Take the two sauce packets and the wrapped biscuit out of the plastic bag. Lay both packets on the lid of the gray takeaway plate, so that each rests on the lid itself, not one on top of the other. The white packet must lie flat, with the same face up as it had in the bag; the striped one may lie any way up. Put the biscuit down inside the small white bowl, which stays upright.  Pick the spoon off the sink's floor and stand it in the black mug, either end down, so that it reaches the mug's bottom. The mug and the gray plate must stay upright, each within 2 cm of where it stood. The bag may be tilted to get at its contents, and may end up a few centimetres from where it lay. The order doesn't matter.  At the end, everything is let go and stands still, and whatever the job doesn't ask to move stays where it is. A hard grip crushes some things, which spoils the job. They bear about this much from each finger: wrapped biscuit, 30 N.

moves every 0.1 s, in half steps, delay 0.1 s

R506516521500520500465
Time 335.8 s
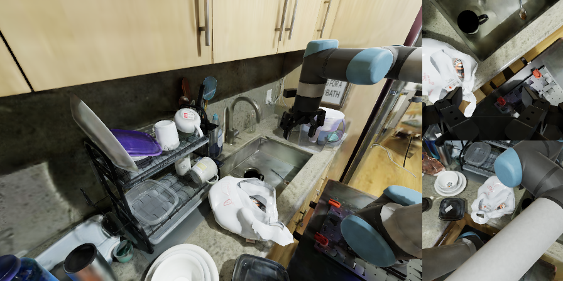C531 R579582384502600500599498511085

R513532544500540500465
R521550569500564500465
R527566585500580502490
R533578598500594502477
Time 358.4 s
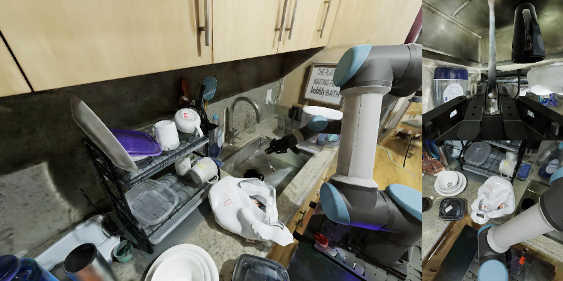C531 R576640449410536477524499403013

R406342401494452519490
R401352398496466514490
R394378390497478510490
R386402385497488508490
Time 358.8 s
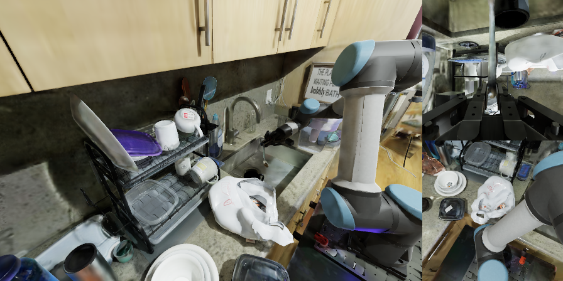C531 R565621438414528457545499410013

R388434385497494506490
R392458387498496504490
R404478401
R415488412
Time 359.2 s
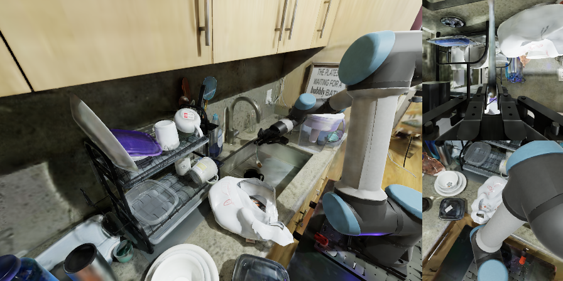C531 R552611425415525454548499412013

R439496437
R459498457
R477500475
R487500487
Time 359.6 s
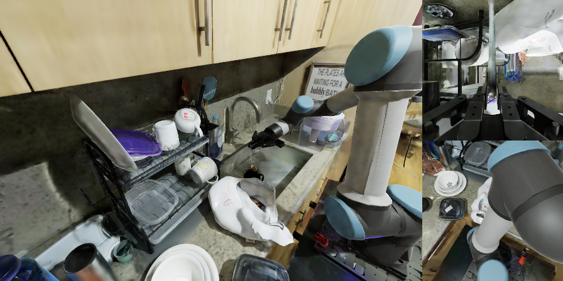C531 R544610417415525453548499412013

R493502493
R496502496
R496502498
hold
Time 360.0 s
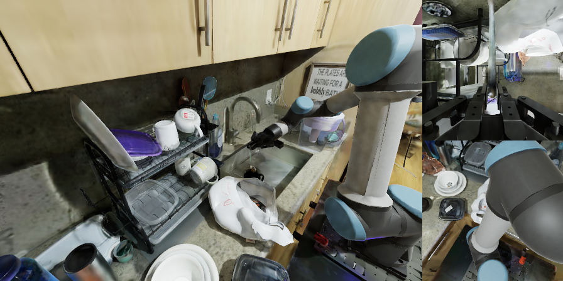C531 R543610415415525453548499412013

hold
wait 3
R502522500
R502546500
R504578500
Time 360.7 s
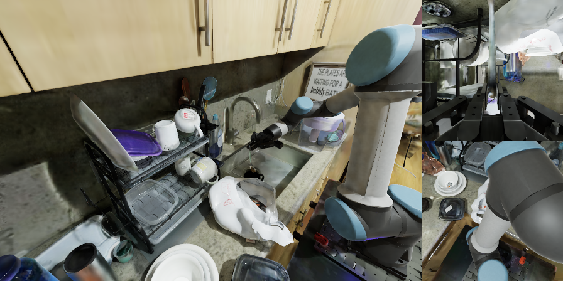C531 R543611415415525453548499413013

R504602500
R504622500
R504634500
R504640500
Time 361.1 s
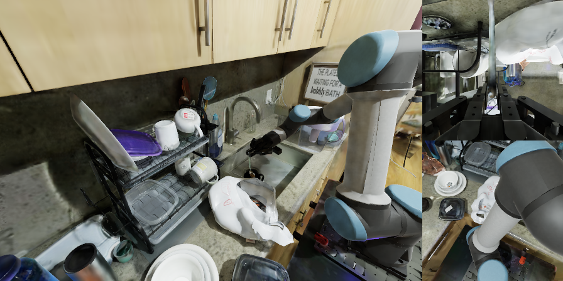C531 R543621415415525453549499413013

R504642500
R506634501
R506624501
R506606501
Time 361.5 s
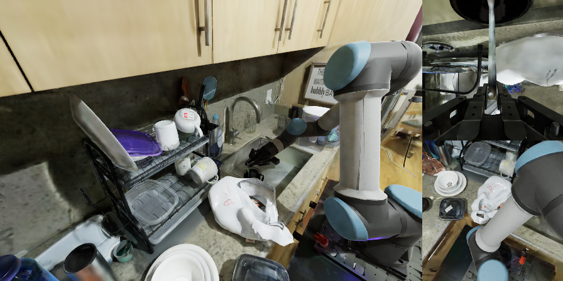C531 R543638415415525453549499413013

R504590500
R504562500
R504540500
R504524500
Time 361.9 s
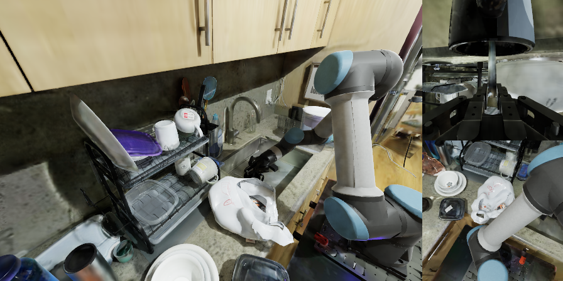C531 R543649415415525453549499413013

R502514500
R502508500
R502504500
hold
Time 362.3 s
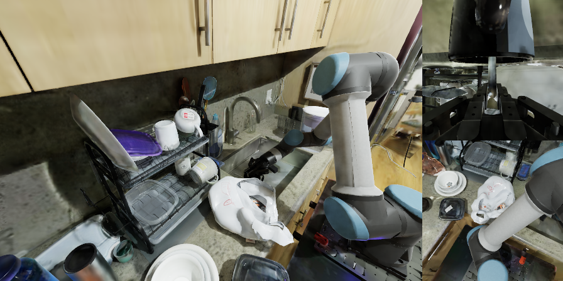C531 R543651415415525453549499413013

hold
hold
hold
R500498500500500502514
R500498500500500502514
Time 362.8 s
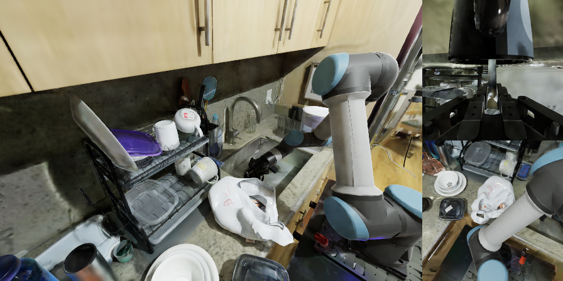C531 R543651416415525453548499413013

R500498500500500502514
R500496500500500502514
R504476504500500498509
R507454507502502496500
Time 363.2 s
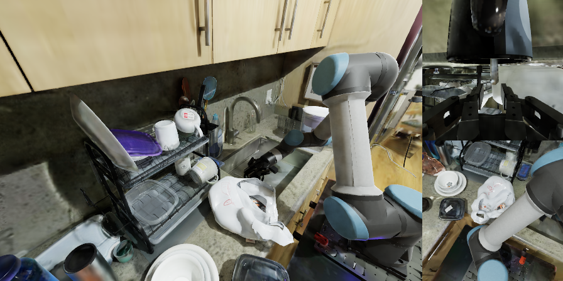C531 R544651415415524453549499413026

R512418503505502489500
R517388496510502483500
R511374455518502466500
R505368416526504451500
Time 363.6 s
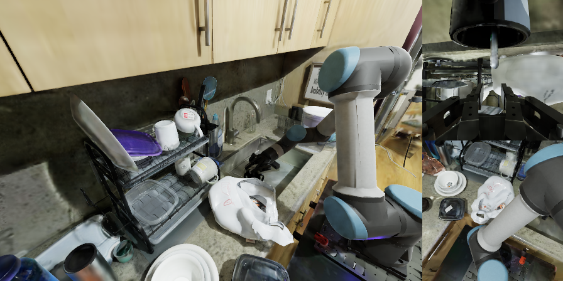C531 R545643416416528454548499412026

R497390369533506435500
R488414334539508424500
R485452311541508418500
R484484299544510416500
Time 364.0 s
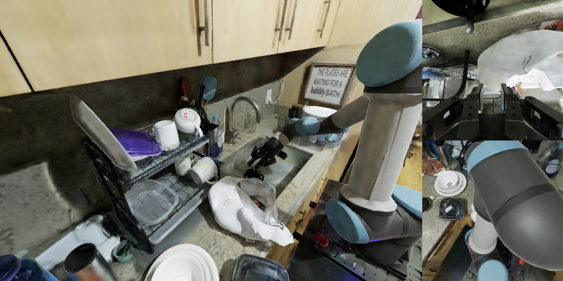C531 R544629402426553459547498412026

R486522297543510420500
R488550301543510424500
R492572316540508432500
R495586332537508440500
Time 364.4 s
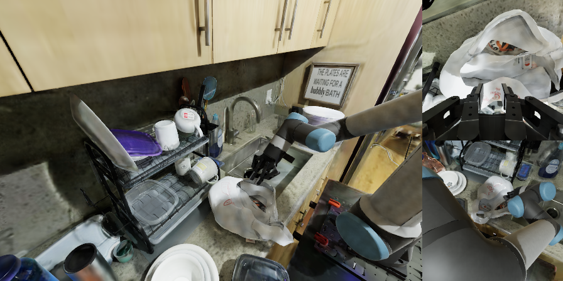C531 R542630377448581472544497410026

R496586357530506451500
R498580377527506459500
R499558415517504472500
R500538446512502483500
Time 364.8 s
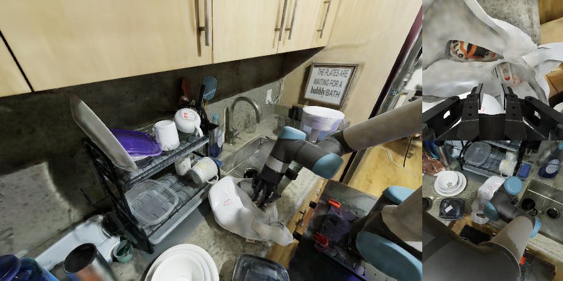C531 R542640359468593484542498409026

R501522470507502491500
R500510484
R501506492
R500502496
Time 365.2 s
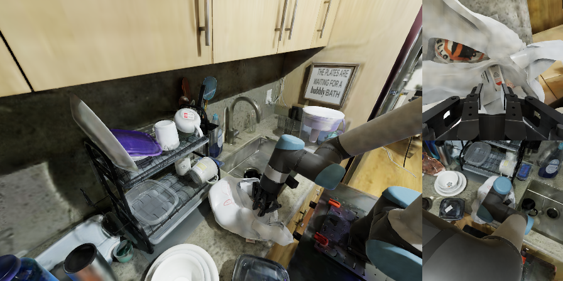C531 R542644354473596487541499409026

hold
hold
hold
hold
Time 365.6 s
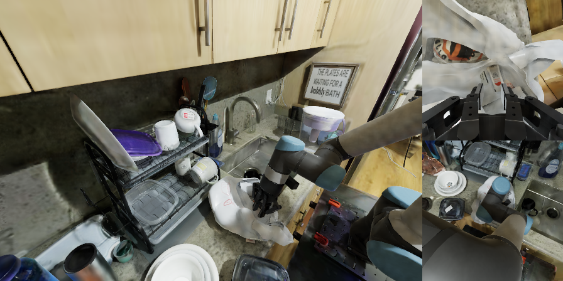C531 R542644354474596488540500409026

hold
R489514507503492512500
R479528512507486525500
R470546519510478537500
R463558524513474546500
R465560522513476542500
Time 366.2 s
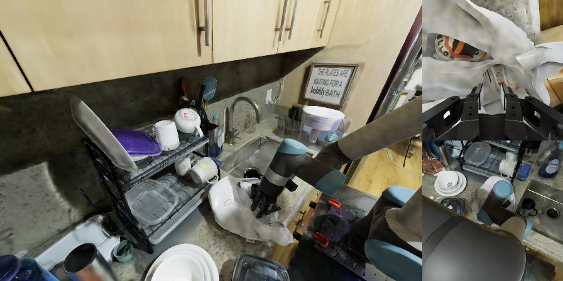C531 R540647355466593489545505411026

R468558521512480536500
R474550513509486525500
R479542508504492515500
R485530504503496508500
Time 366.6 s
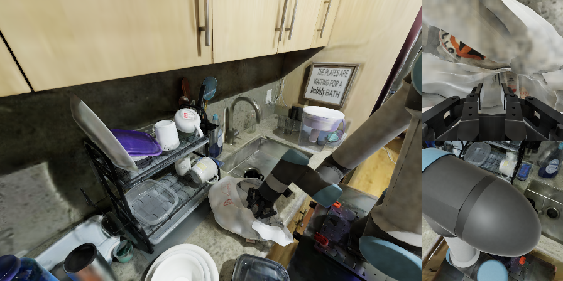C531 R536654357453588490551517416026

R490520503
R496512500500500498500
R502508496499500494500
R505506494496500485500
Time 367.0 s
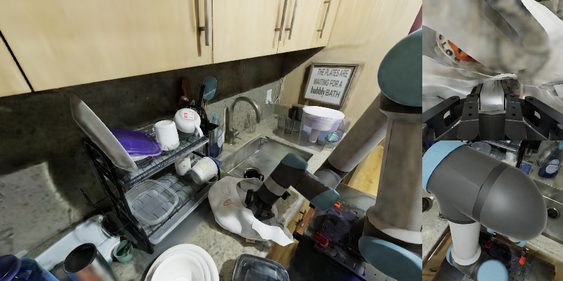C531 R534657358451587490551519416026

R507506495494500477500
R509506495491502469500
R509506495490502465500
R506504497492502467500
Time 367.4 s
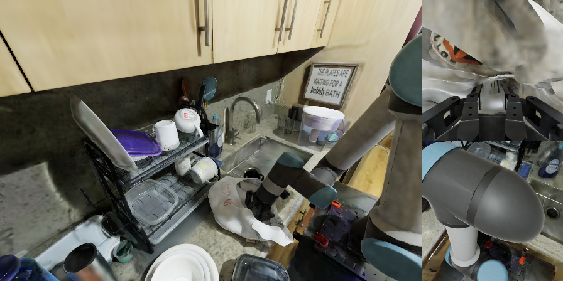C531 R535658357459590488552513416026

R502502498493502473500
R498502502494500477500
R496502504496500479500
R493502505498500486500
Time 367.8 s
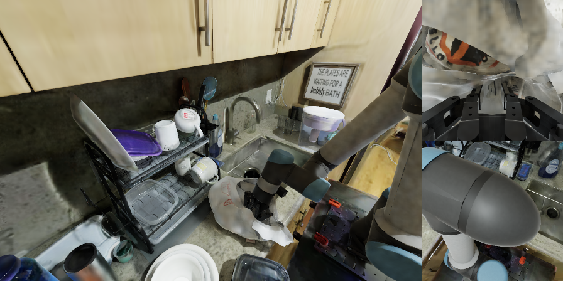C531 R536659356470594485553503415026

R493500505499500490500
R495500506
R496502504
R498502504
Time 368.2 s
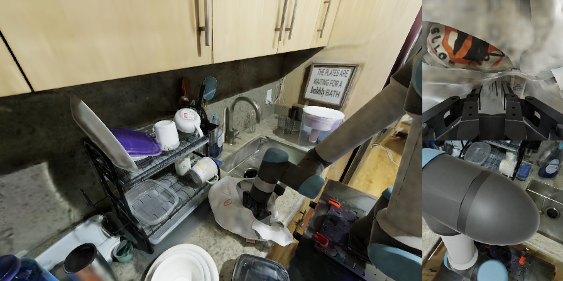C531 R536659357475595485553500415026

hold
hold
hold
hold
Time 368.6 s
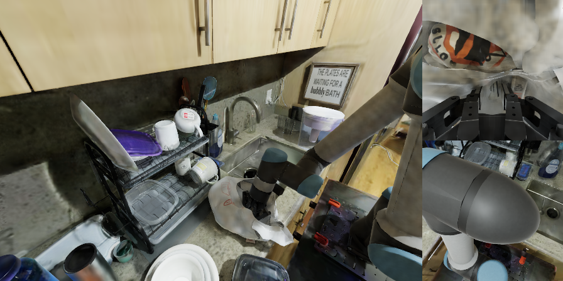C531 R535659357475596485553500415026

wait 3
R500500498500500502492
R500502498500500502492
R504492498497502506492
R508484497495504508490
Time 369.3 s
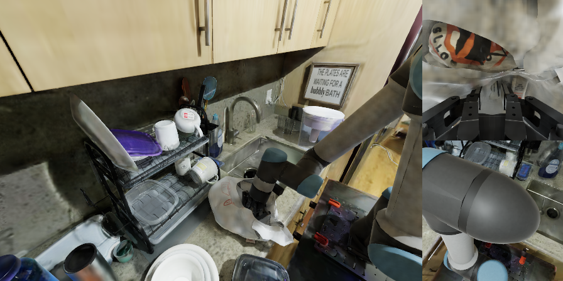C531 R535659357475596484553500415023

R509470489491510511500
R510460481489512513500
R511452471491516511500
R510446467491516509500
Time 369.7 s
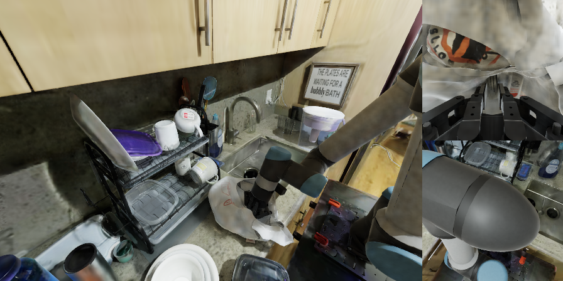C531 R536656356470594482550499413016

R516442468496514498500
R521440472501512488500
R518454480504508486500
R515466488503504488500
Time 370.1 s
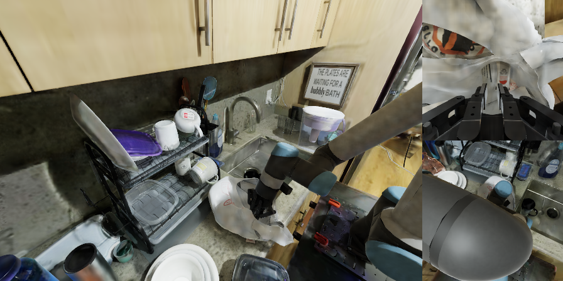C531 R538650352469593482545498411016

R509480495503502492500
R504488498
R502492500
R500494500
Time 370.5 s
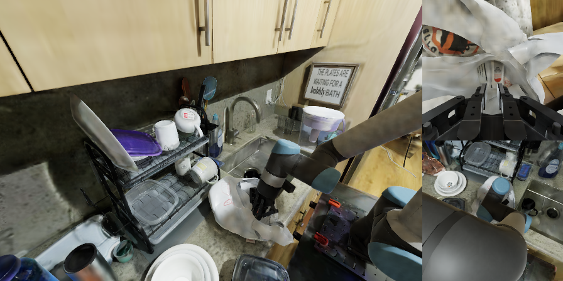C531 R539647351473595483544497410016

hold
hold
hold
hold
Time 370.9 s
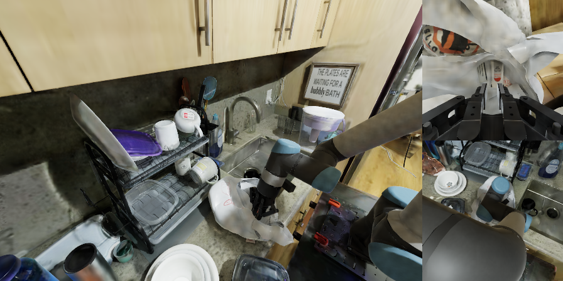C531 R539646351473595484544497410016

hold
hold
R497520512513496510513
R491538523526494517513
R488554531534492522513
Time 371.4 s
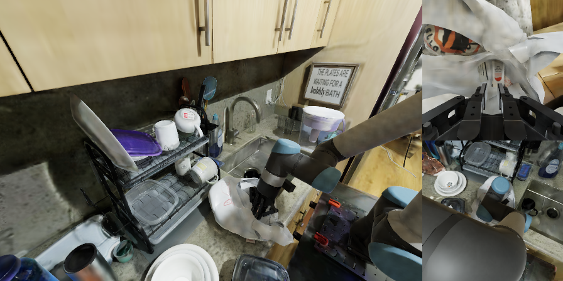C531 R539647352472595485544499410016

R486564533538492522513
R487560525530494517500
R488554515521496512500
R493540507511498507500
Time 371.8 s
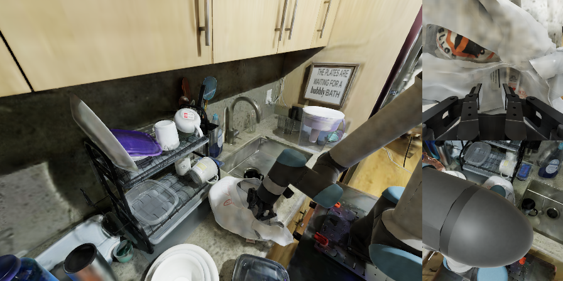C531 R537653356464593498546516413029

R496528502506498503500
R502520496497498494500
R507514493490496485500
R509512489484496478500
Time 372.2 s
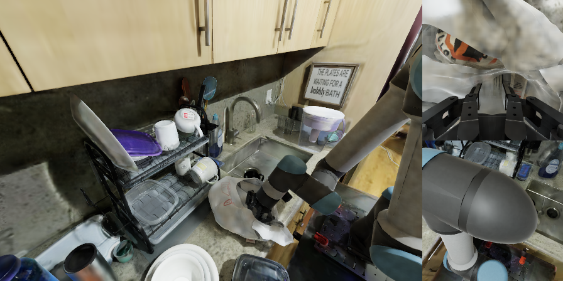C531 R536657357462593500546519414029

R509510489479494471500
R507508491483496474500
R505506492484496478500
R502506496488498483500
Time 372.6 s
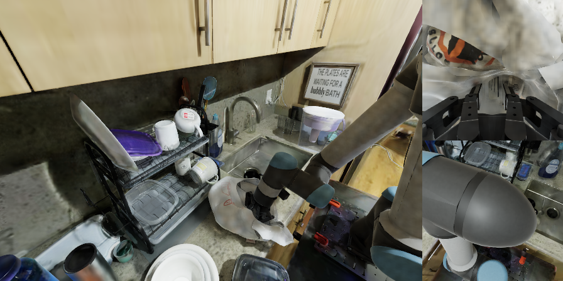C531 R537658355473596492550507413029

R500506500489498487500
R500506502493498491500
R500504504495498493500
R500504502
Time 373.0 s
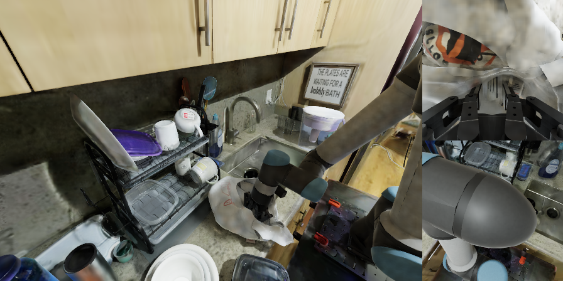C531 R537659355477597489550502414029

R500504502
R502504500
R502504500
R502504500
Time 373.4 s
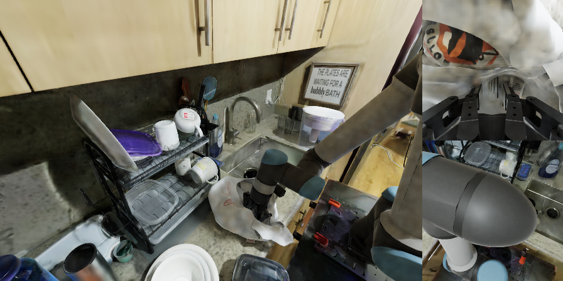C531 R536659356479597488551500414029

hold
hold
hold
hold
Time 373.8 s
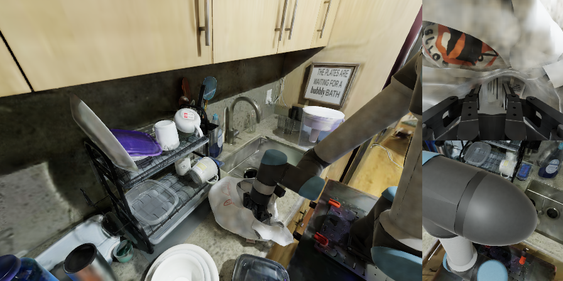C531 R537659356479597487551500414029

hold
R500500500500500500489
R500500500500500500489
R500500500500500500489
hold
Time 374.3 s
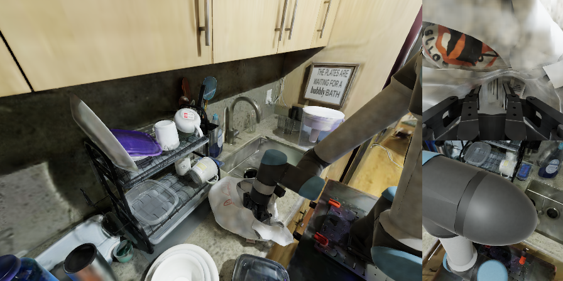C531 R537660356479597487551500414025

hold
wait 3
R500498498500502504500
R498496496497502506500
R499494492495504511500
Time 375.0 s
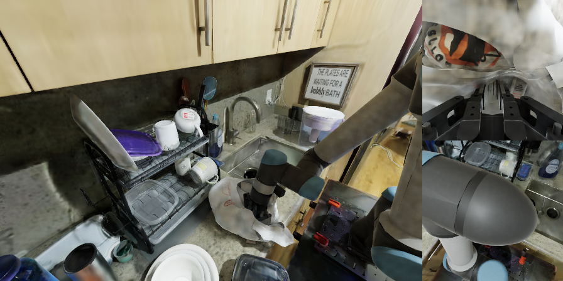C531 R537659356479597487551500414018

R497492490490506517500
R497490490490506521500
R497488490490506521500
R497490494492504517500
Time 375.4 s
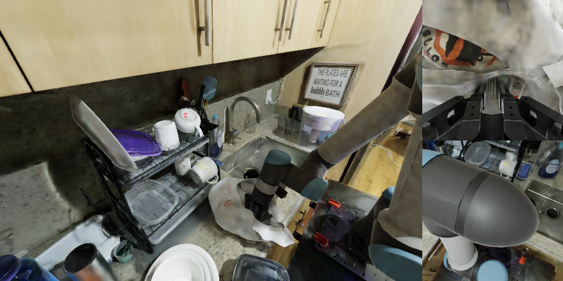C531 R536659355473595485549500413018

R498492496495502511500
R498494498497500506500
R498496498
hold
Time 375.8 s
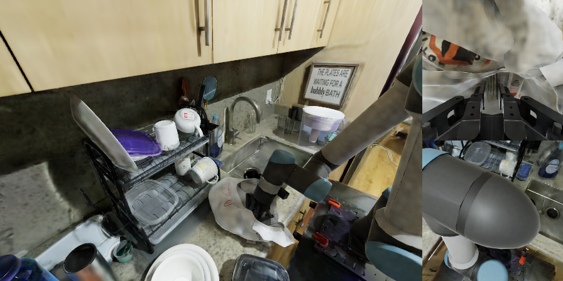C531 R536658354468593482548500412018

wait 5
R503496494498502504500
R505490491493504509500
R507478489491504511500
R507468489491504511500
